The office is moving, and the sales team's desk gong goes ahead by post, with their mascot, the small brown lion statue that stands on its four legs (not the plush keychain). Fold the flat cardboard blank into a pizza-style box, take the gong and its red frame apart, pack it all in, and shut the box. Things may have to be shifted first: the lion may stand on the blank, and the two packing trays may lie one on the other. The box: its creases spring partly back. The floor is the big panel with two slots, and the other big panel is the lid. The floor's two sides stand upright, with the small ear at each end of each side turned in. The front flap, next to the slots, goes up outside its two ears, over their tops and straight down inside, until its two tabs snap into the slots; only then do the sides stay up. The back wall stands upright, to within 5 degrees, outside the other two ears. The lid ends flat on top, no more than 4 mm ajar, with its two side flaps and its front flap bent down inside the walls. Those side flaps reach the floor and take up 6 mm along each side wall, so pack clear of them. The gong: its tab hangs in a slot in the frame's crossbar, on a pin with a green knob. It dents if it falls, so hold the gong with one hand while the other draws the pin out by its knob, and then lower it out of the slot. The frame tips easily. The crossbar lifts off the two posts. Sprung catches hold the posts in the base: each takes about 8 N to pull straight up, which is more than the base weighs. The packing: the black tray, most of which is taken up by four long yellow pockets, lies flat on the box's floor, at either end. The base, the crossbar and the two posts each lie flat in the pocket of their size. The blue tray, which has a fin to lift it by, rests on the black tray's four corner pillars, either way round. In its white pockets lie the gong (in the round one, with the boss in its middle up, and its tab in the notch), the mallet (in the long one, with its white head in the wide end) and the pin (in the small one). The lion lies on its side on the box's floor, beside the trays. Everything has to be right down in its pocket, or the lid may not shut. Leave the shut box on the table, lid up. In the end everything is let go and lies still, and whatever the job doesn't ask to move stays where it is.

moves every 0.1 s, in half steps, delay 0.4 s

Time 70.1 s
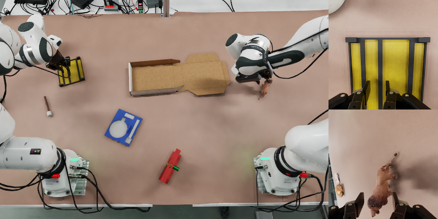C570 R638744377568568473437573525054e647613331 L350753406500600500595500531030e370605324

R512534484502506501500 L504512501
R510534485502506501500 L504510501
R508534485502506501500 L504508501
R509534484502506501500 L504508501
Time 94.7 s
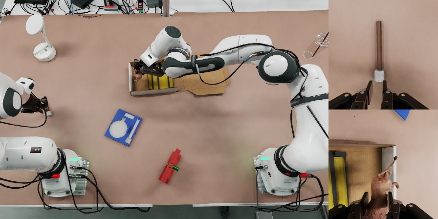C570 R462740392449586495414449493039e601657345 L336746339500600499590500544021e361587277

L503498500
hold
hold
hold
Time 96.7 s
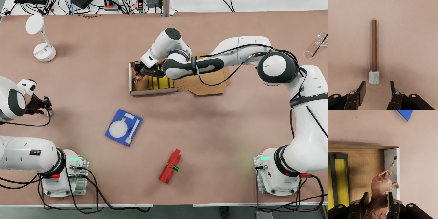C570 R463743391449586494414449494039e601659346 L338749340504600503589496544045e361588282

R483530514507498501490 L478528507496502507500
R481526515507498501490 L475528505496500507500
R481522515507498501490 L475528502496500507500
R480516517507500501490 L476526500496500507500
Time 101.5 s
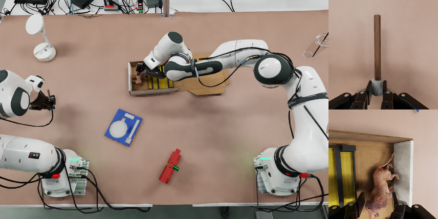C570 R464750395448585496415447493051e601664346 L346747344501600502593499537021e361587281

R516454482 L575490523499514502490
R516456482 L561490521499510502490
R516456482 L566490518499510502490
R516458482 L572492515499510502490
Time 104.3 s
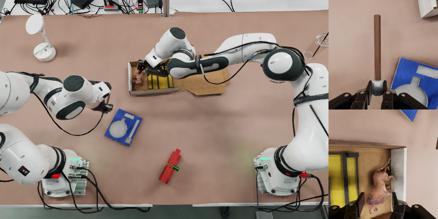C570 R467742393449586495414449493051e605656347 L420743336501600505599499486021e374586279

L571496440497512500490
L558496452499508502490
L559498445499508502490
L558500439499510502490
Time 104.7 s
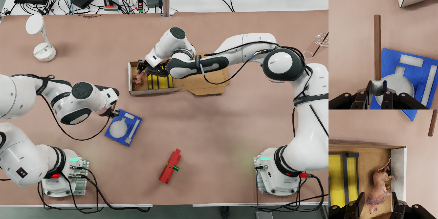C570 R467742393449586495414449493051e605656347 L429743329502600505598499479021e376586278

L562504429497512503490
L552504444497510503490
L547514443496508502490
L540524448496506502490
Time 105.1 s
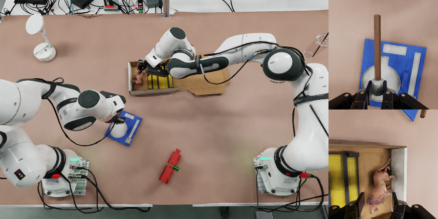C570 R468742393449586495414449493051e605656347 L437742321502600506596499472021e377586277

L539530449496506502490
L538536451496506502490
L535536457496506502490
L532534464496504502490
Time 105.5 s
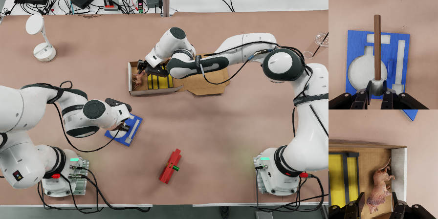C570 R468742393449586495414449493051e605656347 L442742312503600507594500465021e379586275

L531532471496504502490
L530528475
L528526480
L527526481496502502490
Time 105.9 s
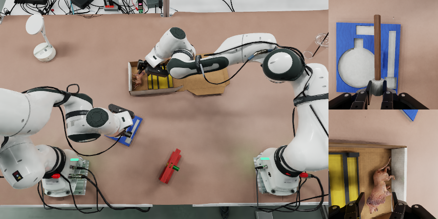C570 R468742393449586495414449493051e605656347 L445745306503600507592500462021e381587276

L527526481
L526524483
L523522489
L522520493
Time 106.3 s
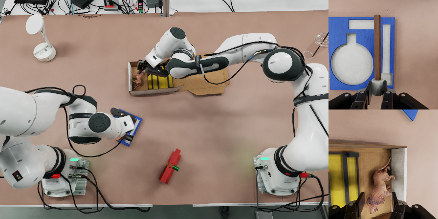C570 R468742393449586495414449493051e605656347 L447747303503600507592500460021e384587277

L520516496
L520516496
L520516496
L517516496
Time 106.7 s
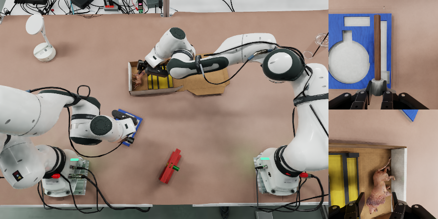C570 R467742393449586495414449493051e605656347 L447748301503600507591501459021e386588278

L512514495
L505510497
L500506497
hold
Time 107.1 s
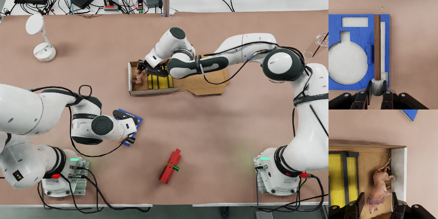C570 R467742393449586495414449493051e605656347 L449748301503600507591500459021e388588279

L496494502
L496492502
L496492502
L496492502
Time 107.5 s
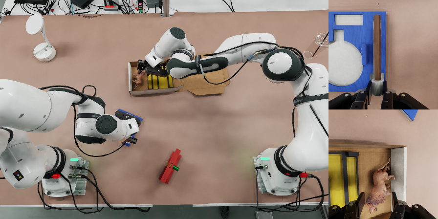C570 R467742393449586495414449493051e605656347 L450751300502600504592500460021e391589282

L496492502
L496492502
L496492502
L496494502
L494496500
L494498498
L496500499
hold
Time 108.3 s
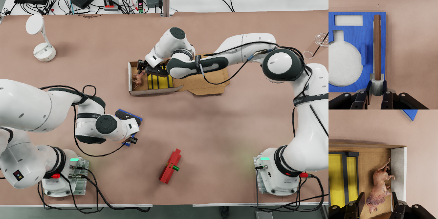C570 R467742393449586495414449493051e605656347 L451750300502600505592500460021e391589282

hold
hold
hold
R504492490500506500485 L500508500
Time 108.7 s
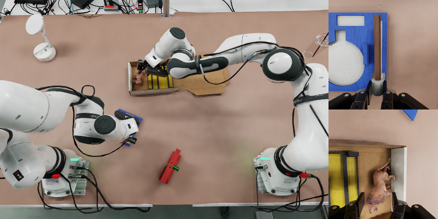C570 R467742393449586495414449493051e605656347 L450750300502600505592500460021e390589281

R508484478500512497485 L500514500
R517472454500522494485 L498522499
R531462429501530490500 L499528502497500500490
R537464437503524487500 L500528503
R555462428505526483500 L503532503
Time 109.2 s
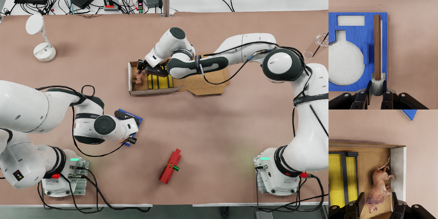C570 R467742393448586496415448494045e605655347 L450750300502600506591500459021e390589281

R565464426506532481500 L507534501
R566470433505532483500 L508532499
R570472423504536480500 L511530499
R573474420504538480500 L513526501
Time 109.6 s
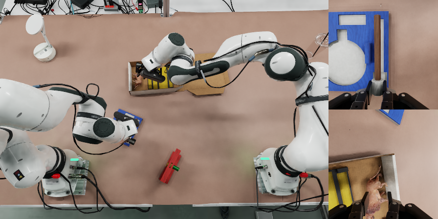C570 R465738385448585500415448507036e605649345 L448751300502600507591501459021e390589282

R571476432505534483500 L513522501
R572474430505536483500 L513518501
R576474428505540483500 L513516501
R571478440503536484500 L513516501
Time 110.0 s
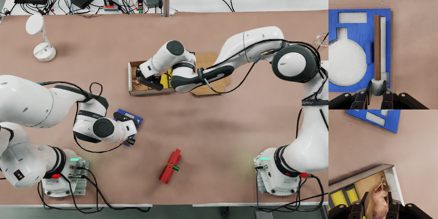C570 R468734375453588506414453521036e604637340 L448753300502600507591501459021e392590284

R574476434503538484500 L511516499
R578474432503540481500 L507516498
R576478444503538481500 L504512495
R578476438503540481500 L503506497
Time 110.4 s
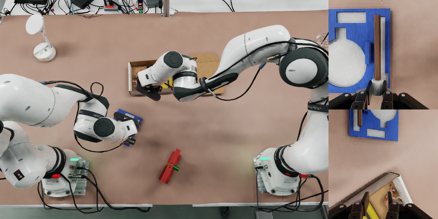C570 R471731363459591512417458537036e602625332 L448753300502600507591500459021e393590286

R579476434500542482500
R577478442500538484500 L500494500
R578476438499540483500 L499494502
R581474432499544483500 L497496503
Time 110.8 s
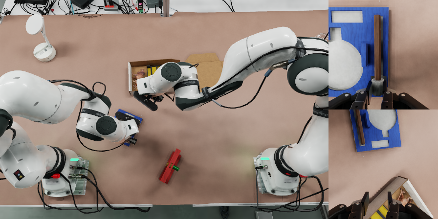C570 R475728351465592516423462551036e601617324 L449755300502600504591500459021e396591288

R577478442499540483500 L497496503
R576476434498542485500 L497498503
R578474430495544485500 L499500502
R575478438496540486500
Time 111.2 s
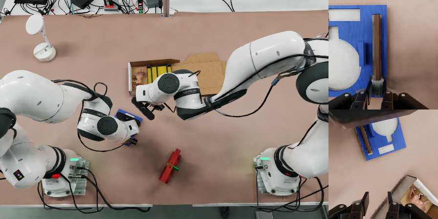C570 R478726342471594519430466563036e601611318 L450756300502600504591500459021e397592289

R576476434496540486500
R579474431496544486500 L500502500
R575478441496540486500 L500504500
R577476437498540487500 L500504500
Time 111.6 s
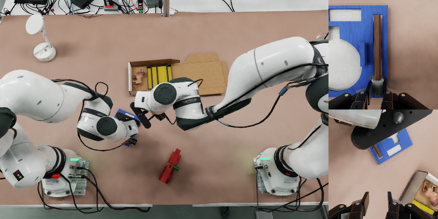C570 R482723330479596520443472578036e601606310 L449756300502600504591500459021e397592289

R576474434496542486500 L500506500
R573478441498540487500 L501506498
R574476437498542487500 L501508498
R575476433496544489500 L501510498
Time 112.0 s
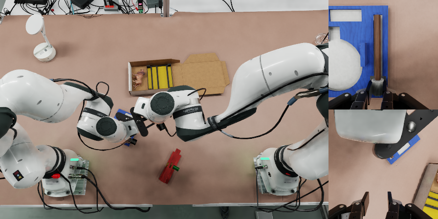C570 R486720318486597518458477588036e602602304 L449756300502600505591500459021e397592289

R571480443496538489500 L501510498
R574478440498540490500 L501510498
R577478437497544492500 L501510498
R571480446498540490500 L501508498
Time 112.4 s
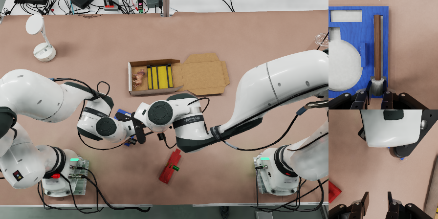C570 R490717307491598515474483595036e603599298 L449756300503600505591500459021e397592289

R575486441498540490500 L501508498
R575490435497544492500 L501508498
R570496447498538493500 L501506498
R573498444498540493500 L501506498
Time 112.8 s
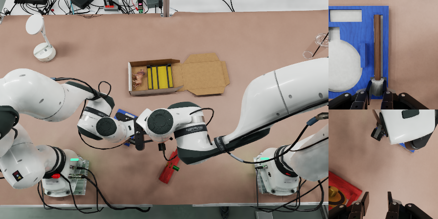C570 R494714295495599511491489599036e605597293 L449757301503600505591500459021e398592290

R574498440498544493500 L501506498
R568500450500540494500 L501508498
R565500453500538494500 L501508498e504506517
R561500460500536497500 L501508498e504506517
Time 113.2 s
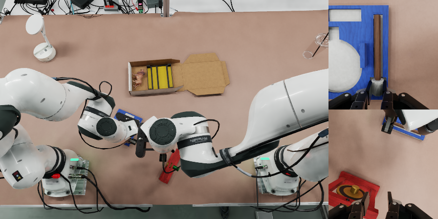C570 R498712284498600506508494599036e607594287 L449757300503600505591500459021e398593290

R556502467500534497500 L501508498
R552502474501530498500 L501508498
R546504487504522498500 L501508498
R543504493504520498500 L501508498
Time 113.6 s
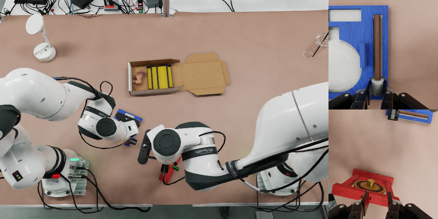C570 R502712273500600502525498597036e609593282 L449757300503600505591500459021e398593291

R540504497504518498500 L501508498
R538504499503518500500 L501508498
R538504499503518500500 L501508498
R538506499504518501500 L501508498
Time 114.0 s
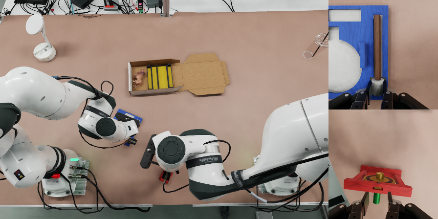C570 R505711266500600500536500593036e612592278 L449757300503600505591499459021e398593291

R538506499506516500500 L501508498
R537506503506514500500 L501508498
R536504508506512500500 L501508498
R532504515506510500500 L501508498
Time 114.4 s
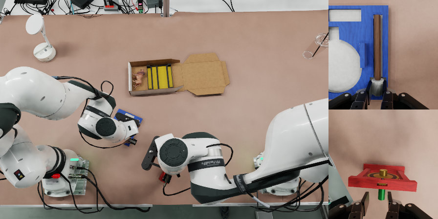C570 R506711263500600498541502591036e613591276 L449757300503600505591499459021e398593291

R532504518506510500500 L501508498
R531506519507508498500 L501508498
R531506519507508498500 L501508498
R525504520507506498500 L501508498
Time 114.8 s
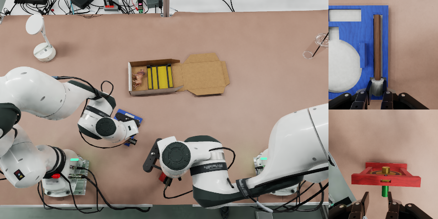C570 R507711261499600498544503590036e614591274 L449757300503600505591499459021e398593291

R515498519506506500500 L501508498
R507494517 L501508498
R501494511 L501508498
R498496506 L501508498
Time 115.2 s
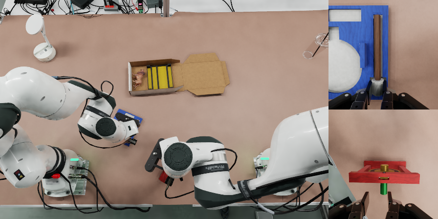C570 R510712261500600498546502589036e615590273 L449757300503600505591499459021e398593291

L501508498
R497502497 L501508498
R497502495 L501508498
R497502495 L501508498
